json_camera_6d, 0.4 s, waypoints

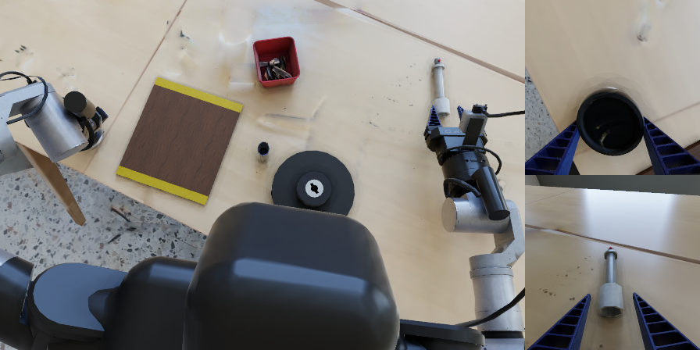R 415 -149 998, 1 -84 55, 100 2 0, 57. L -403 -91 1002, -22 -4 97, 75 -65 14, 72. Camera 983, 0 -22 -98
{"right": {"position": [0.415, -0.149, 0.998], "rotation": [0.011, -0.550, -0.835, 1.000, 0.016, 0.002], "gripper": 0.057}, "left": {"position": [-0.403, -0.091, 1.002], "rotation": [-0.626, -0.760, -0.177, 0.748, -0.649, 0.140], "gripper": 0.072}}

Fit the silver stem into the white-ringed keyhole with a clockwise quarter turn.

{"right": {"position": [0.414, -0.153, 1.018], "rotation": [0.015, -0.551, -0.834, 1.000, 0.020, 0.004], "gripper": 0.056}, "left": {"position": [-0.403, -0.092, 1.002], "rotation": [-0.626, -0.760, -0.177, 0.748, -0.649, 0.140], "gripper": 0.031}}
